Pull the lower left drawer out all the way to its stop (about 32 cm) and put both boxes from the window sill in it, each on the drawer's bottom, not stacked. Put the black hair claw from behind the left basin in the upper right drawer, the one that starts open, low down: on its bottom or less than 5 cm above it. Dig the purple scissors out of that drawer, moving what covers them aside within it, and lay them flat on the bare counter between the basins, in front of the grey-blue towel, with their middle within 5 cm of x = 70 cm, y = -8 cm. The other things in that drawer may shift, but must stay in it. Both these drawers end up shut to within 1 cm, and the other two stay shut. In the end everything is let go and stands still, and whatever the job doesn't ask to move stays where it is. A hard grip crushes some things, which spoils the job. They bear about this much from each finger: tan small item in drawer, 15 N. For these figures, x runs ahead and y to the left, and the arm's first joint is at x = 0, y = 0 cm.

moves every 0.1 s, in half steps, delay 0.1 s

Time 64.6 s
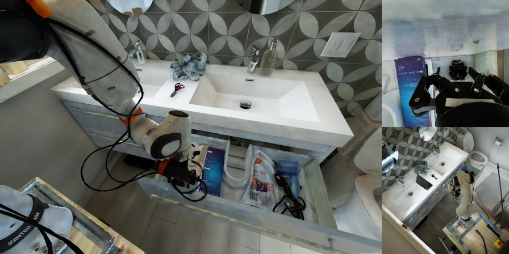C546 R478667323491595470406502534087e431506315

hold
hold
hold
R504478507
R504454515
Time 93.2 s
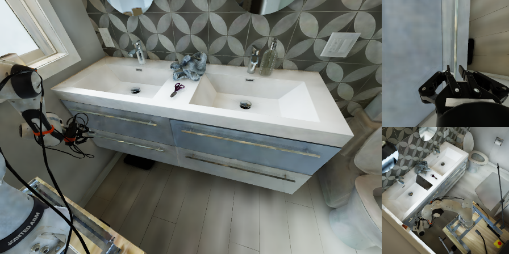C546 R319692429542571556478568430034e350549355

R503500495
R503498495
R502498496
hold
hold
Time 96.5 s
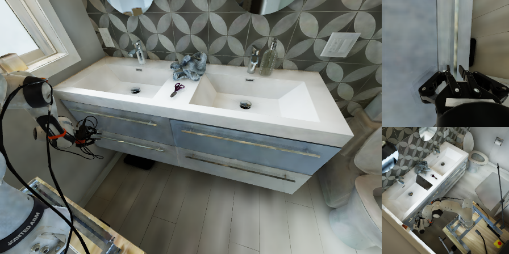C546 R325702434541572556479568430034e352559356

R504496499
R504496499
R504496499
R504496499
R504496499
R504496499
R504496499
R504496499
R504496499
R503496500
R502496499500500497466
R502496499502500499466
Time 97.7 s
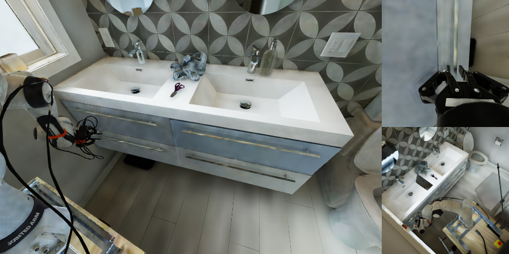C546 R325702434541572556479568430033e352559356

R502496499502500499469
R499496498502500499479
R498492501502500499488
R500492503502502499489
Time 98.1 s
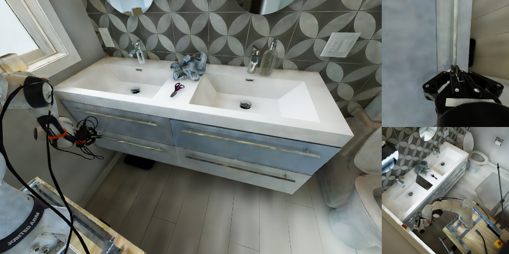C546 R326703433541572556479567429011e352559356

R500492503502502499489
R500492503502502499489
R500492503
R500492503
R500492503
R500492503
R491492477
R483492449499502498490
R475492421497500500490
R467492397494500502490
R465494388491500502490
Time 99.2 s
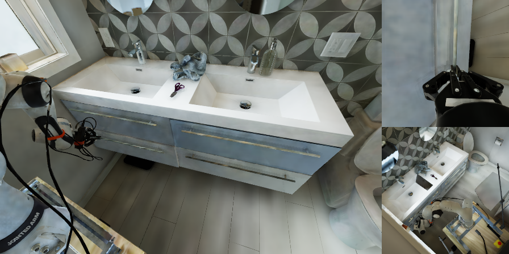C546 R325703430542571556479568430011e351558356

R461494381490500503490
R462494378490500503490
R464494384488500505490
R463494382488500505490
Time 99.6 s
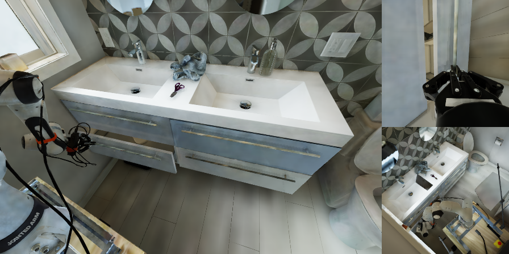C546 R321703417542572555479567429011e347554354

R461494381488500505490
R464494386488500505490
R464494384488502505490
R463494382487502506490
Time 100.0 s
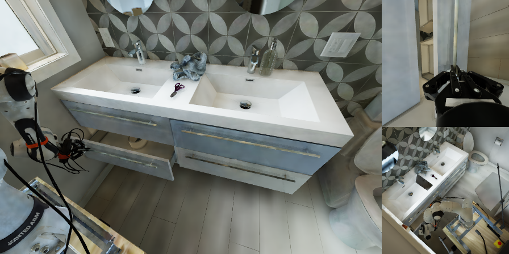C546 R317703404541574553479565427011e344550353

R464494386488502505490
R463494382488502505490
R463494379488500505490
R464494384488500505490
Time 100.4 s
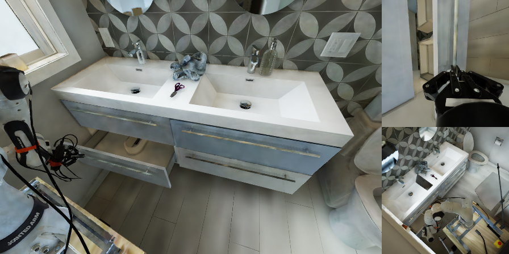C546 R313703391541575551479563425011e341548351

R461494381487502506490
R462494378487502506490
R464494384487502506490
R463494382487502506490
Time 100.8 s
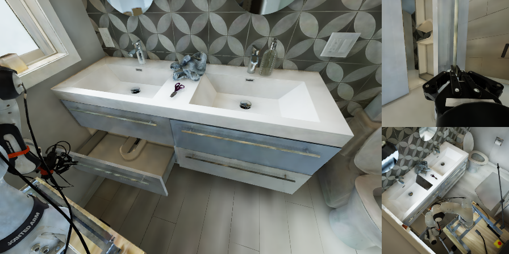C546 R309703378540577549478560423011e338546349

R464494384487502506490
R467494397488502505490
R471494407490502503490
R474494417490502503490
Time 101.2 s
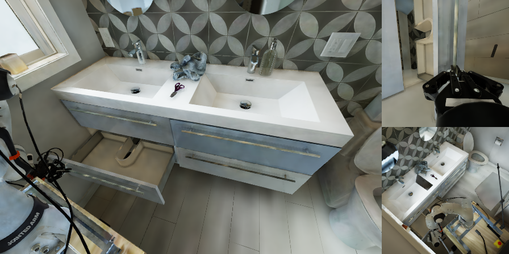C546 R306703366539579547478558422011e335546348

R480494436493502504490
R481494443493502504490
R482494447493502504490
R483494449494504502490
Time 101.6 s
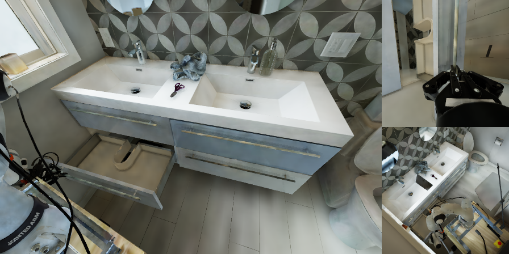C546 R304703360538580547478557421011e333546346

R483494452494504502490
R483494449494504502490
R483494449494504502490
R482494447494504502490
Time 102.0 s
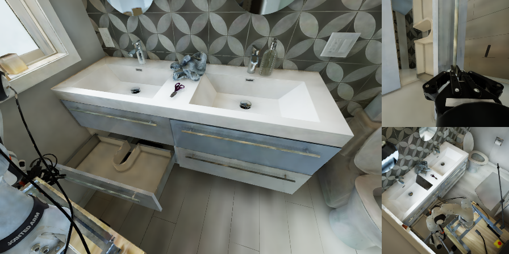C546 R303703357538580547478557421011e332546346

R483494446494504502490
R484494450494504502490
R485494455494504502490
R486494459494504502490
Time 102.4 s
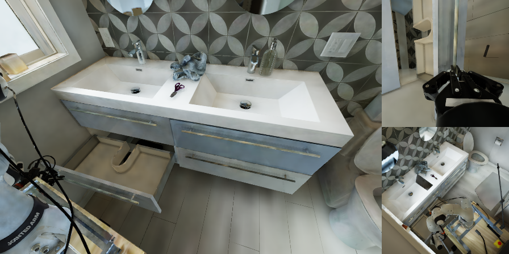C546 R302703355538580547478557421011e331546345

R486494459494504502490
R486494459494504502490
R486494459494504502490
R486494459494504502490
R486494459494504502490
R486494459494504502490
R490494469494504502514
R492496478494504502500
R497498487494504502518
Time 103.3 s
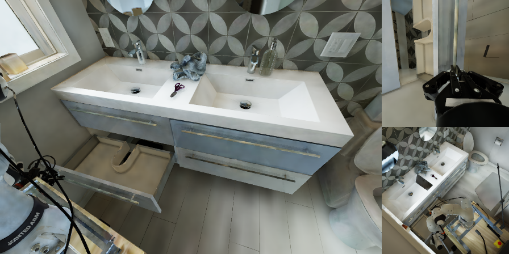C546 R303702355539579547478557421015e331545345

R497504497493504504509
R494498492493504504508
R490488488490504503505
R485460489490502506500
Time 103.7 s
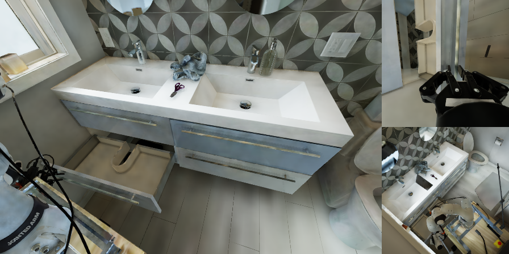C546 R303700356539579548478558422032e331543345

R481432493488502508500
R493404519483500514500
R506386545477500519500
R523376570474498525500
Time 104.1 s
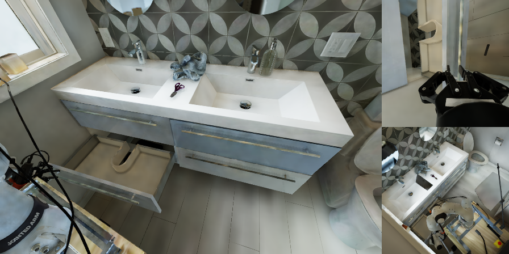C546 R301691358537580547477557421034e335535344

R532372578471498527500
R531370571469498529500
R523368561472496529500
R508362553474494528506
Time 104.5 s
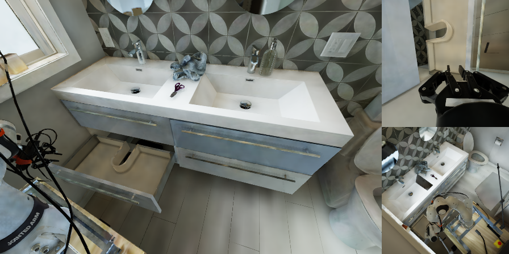C546 R307672373530587539471547417034e351516345

R500358550476494528506
R490350547481494527510
R486346549484494527505
R482340547487494524511
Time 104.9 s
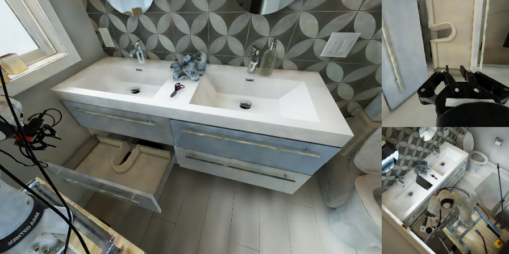C546 R311652382522593530468536413044e365501337

R479338547488492523507
R476334549491492523513
R474334553494492524508
R477332559495492522513
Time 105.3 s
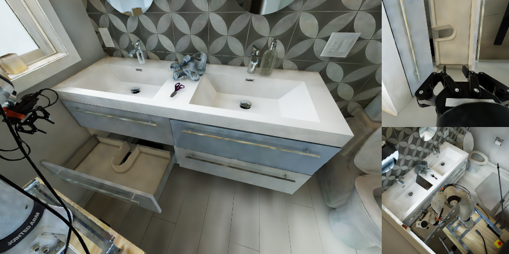C546 R312630388516596523466527410058e371488324

R478330563498492523507
R482328568498492520513
R484370558502494514507
R481364564503494513506
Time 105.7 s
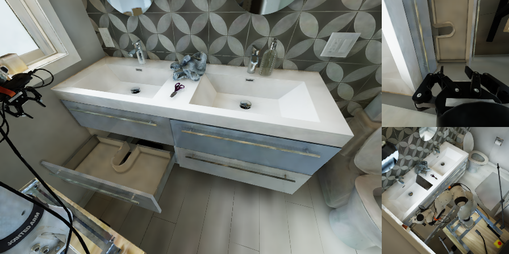C546 R311609393509598518465520408073e372481309

R476356568501494517507
R473332576500494518507
R474360572503494516509
R462352569504494517500
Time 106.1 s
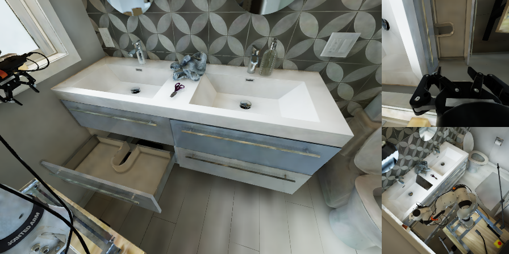C546 R311593398505599515465515408083e368478300

R448346565501494520505
R453374559501496520500
R436362560500496521500
R420356557498496525500
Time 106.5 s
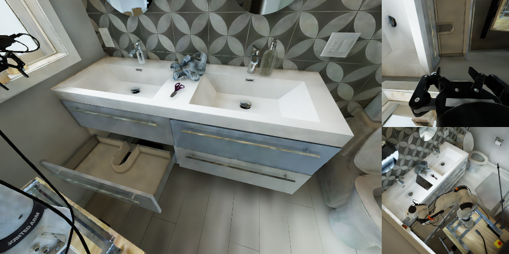C546 R307577402502599513465513407087e366477297

R428382551498496525500
R409376551495496528500
R397374551490498532500
R412396551493500529500
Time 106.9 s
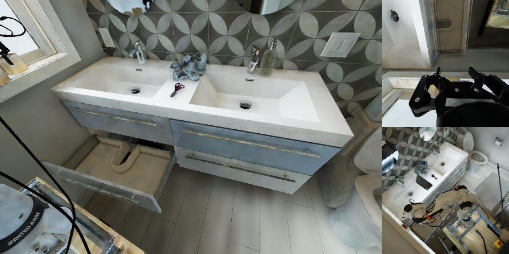C546 R299563403498599510467509406087e367478299

R417412560496500527500
R432436565498502523500
R436446567498502520500
R441452566498502520500
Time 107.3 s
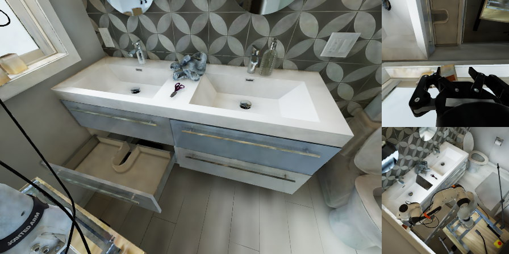C546 R288553403492599507468504405087e370480307

R449456567500502518500
R465462564500504516500
R471470564502504514500
R475474563502506514500
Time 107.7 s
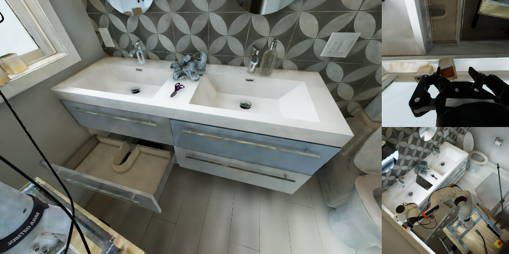C546 R281550405489599504469501405087e370483314

R476478565503506513500
R478480563503506513500
R478480563505504512500
R478482563505504512500
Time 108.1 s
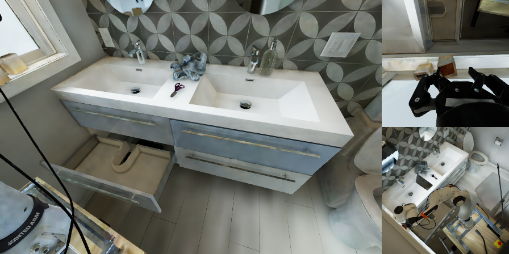C546 R278550405488599504468500405087e369485317

R482482562503506510500
R488482560503506510500
R494482560502506512500
R498484559505506512500
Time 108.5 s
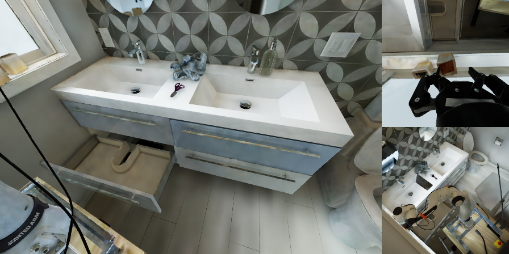C546 R275550406488599504469500405087e369486320

R500484558505506512500
R500484558505506512500
R497484552503504510500
R495488541503504510500
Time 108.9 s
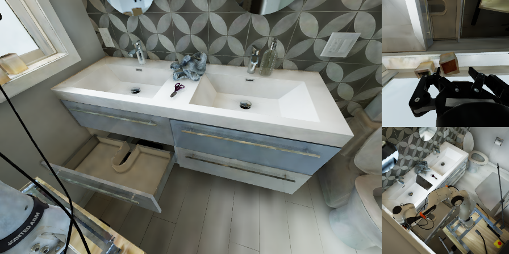C546 R276549409487599504467500405087e369487321

R492494525504502507500
R491496511
R494498500
R498496494
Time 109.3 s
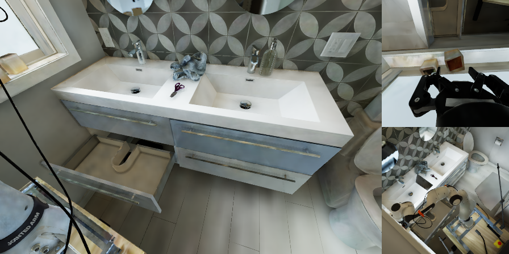C546 R275548414483598505466499406087e370489324

R500498494
R505498496
R506498498
R506498498
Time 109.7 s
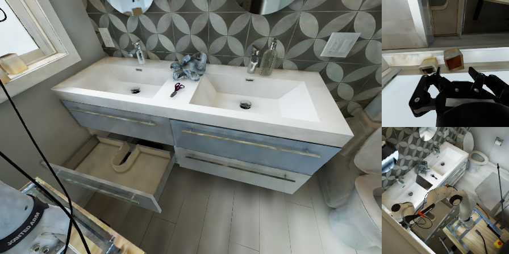C546 R274548414483598506466500406087e369489324

R506498498
R506498498
R506500498
R506502498
R506504498
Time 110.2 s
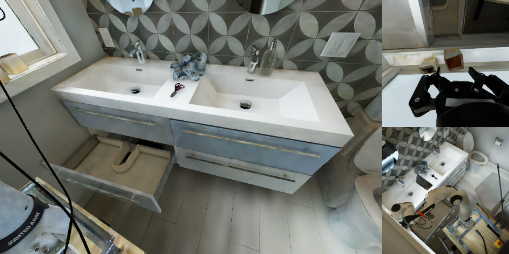C546 R274547414483598506466500406087e369488324

R506506498
R506504498
R504502499
hold
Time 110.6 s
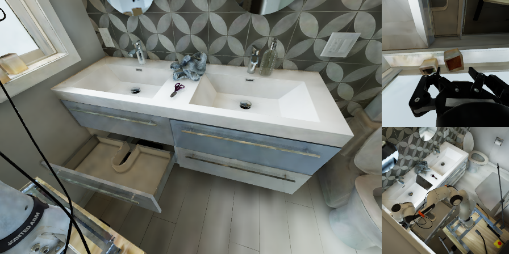C546 R275548413484598506466500406087e369488323

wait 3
R496506498498492501500
R495514497498484501500
R490526495498470501500
R485536495498458501500
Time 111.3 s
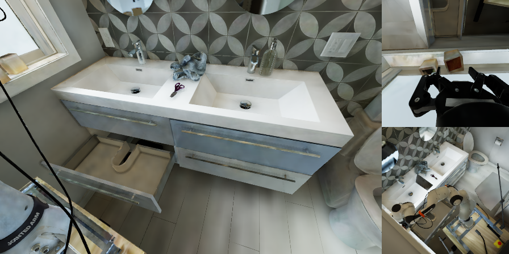C546 R276548413484599506469501405087e369488323

R480552496497454503500
R475562498498456504500
R476554502497468505500
R477550504497478505500
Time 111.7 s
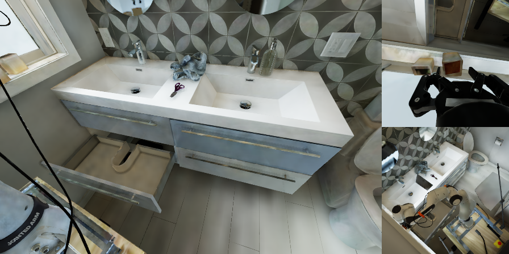C546 R275555411485599503487501401087e370489325

R477544504498486504500
R477540507498490504500
R477536504500494503500
R478532505500494503500
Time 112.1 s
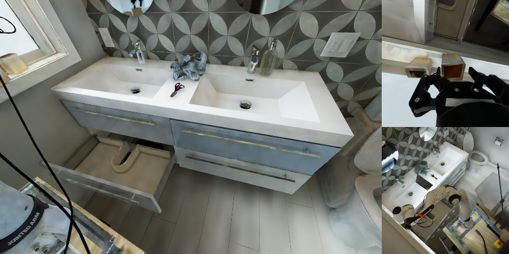C546 R274561411484599501492500400087e370490327

R478528505500494503500
R480526507
R480526507
R480528507
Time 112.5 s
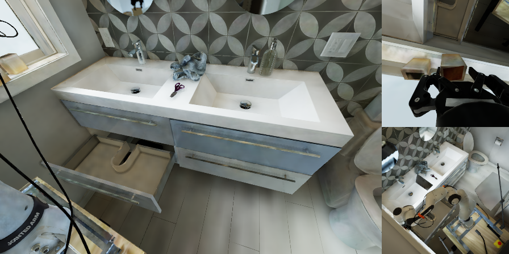C546 R274564411484599501493500400087e370491327

R481524508
R481520508
R482514507
R482510507
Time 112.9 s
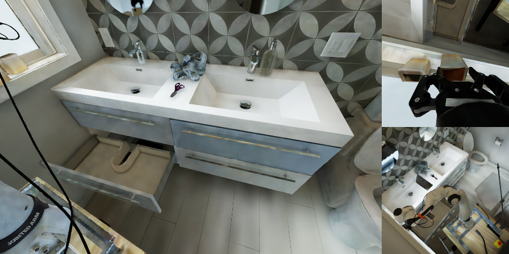C546 R273566411484599501493500400088e370491328

R484508509
R484508509
R485508507
R488504508
R492500506
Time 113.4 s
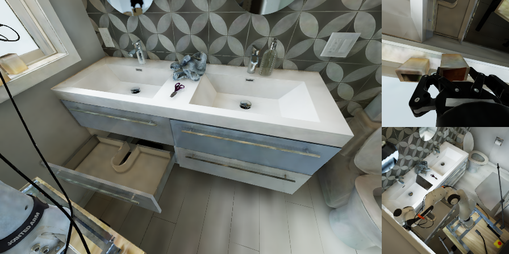C546 R272567411484599501494500400088e370492329

R495496507
R500496503
R502496499
R503498497
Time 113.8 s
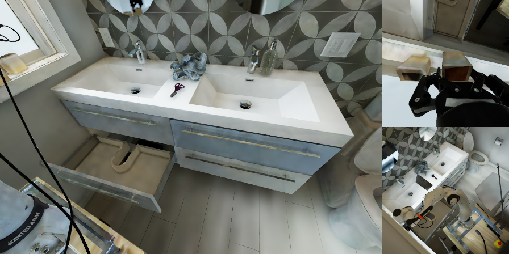C546 R271567412482598501494500400088e370493330

R503498495
R503500495
R505500496
R505500496
R505500496
R505500496
R503498497
R503498497
hold
